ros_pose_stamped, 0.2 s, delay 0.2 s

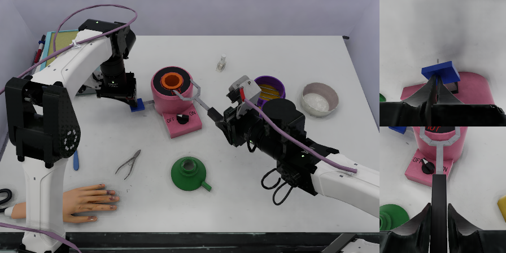R 323 -70 144, 72 60 -35, 64 -77 0, 18. L 431 179 66, -2 10 -100, 100 0 -2, 0. Camera -35 16 727, 51 -1 -86, -1 -100 1
right_pose: {position: {x: 0.3227, y: -0.0703, z: 0.1443}, orientation: {x: -0.773, y: -0.279, z: -0.535, w: 0.196}}
right_gripper: {position: 0.0179}
left_pose: {position: {x: 0.4313, y: 0.1788, z: 0.0655}, orientation: {x: -0.707, y: -0.706, z: -0.027, w: 0.041}}
left_gripper: {position: 0.0000}

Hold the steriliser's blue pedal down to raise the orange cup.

right_pose: {position: {x: 0.3261, y: -0.0661, z: 0.1328}, orientation: {x: -0.764, y: -0.277, z: -0.548, w: 0.199}}
right_gripper: {position: 0.0000}
left_pose: {position: {x: 0.4349, y: 0.1778, z: 0.0394}, orientation: {x: -0.706, y: -0.706, z: -0.033, w: 0.029}}
